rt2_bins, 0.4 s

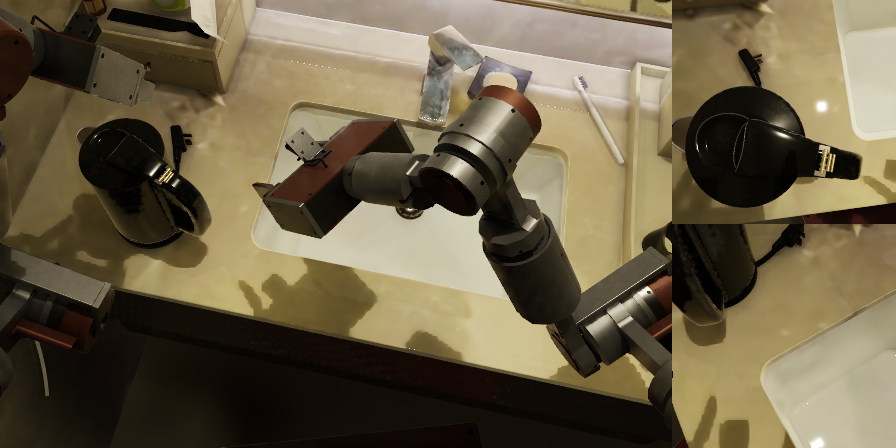R 498 48 235, 52 50 -69, 66 -75 -4, 76. L 574 239 338, 44 -21 -87, -42 -91 1, 84. Camera 65 30 947, 44 -4 -90, -10 -100 0

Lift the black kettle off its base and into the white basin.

0 128 201 112 131 114 159 25 128 128 128 128 128 128 0
